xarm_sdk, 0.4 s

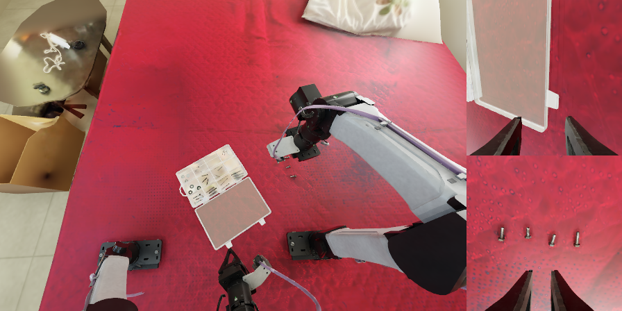R 290 -244 122, 0 0 -100, 96 26 0, 14. L -21 -26 61, 60 12 -79, -69 -41 -59, 33. Camera 108 -32 633, 34 -2 -94, -5 -100 0
right.set_servo_cartesian([290.4, -243.9, 122.2, -180.0, 0.3, 105.3])
right.set_gripper_position(131)
left.set_servo_cartesian([-20.9, -25.8, 61.1, -143.2, -9.6, -66.5])
left.set_gripper_position(315)

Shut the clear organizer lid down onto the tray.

right.set_servo_cartesian([290.5, -243.9, 122.2, -180.0, 0.3, 105.3])
right.set_gripper_position(121)
left.set_servo_cartesian([-11.8, -15.2, 56.4, -138.9, -8.0, -67.5])
left.set_gripper_position(305)
